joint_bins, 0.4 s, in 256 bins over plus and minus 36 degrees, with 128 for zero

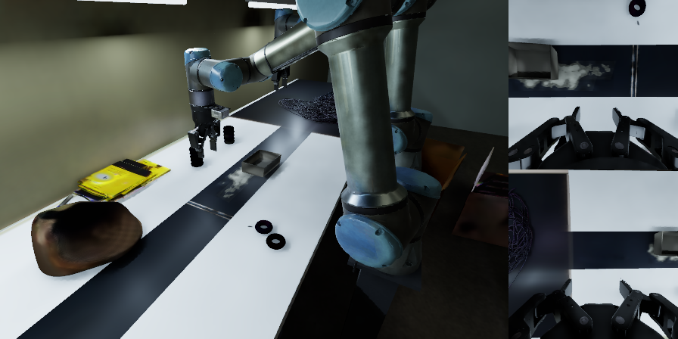R joints 69 -79 93 -104 -90 -20, 570 -342 232, 0 0 -100, 1 100 0, 87. L joints 72 -70 98 -118 -91 -17, 602 199 125, 0 0 -100, 1 100 0, 64. Camera 67 858 536, 41 -76 -50, -88 -47 0

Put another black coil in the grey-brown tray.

128 128 128 128 128 128 255 138 80 207 97 128 138 187
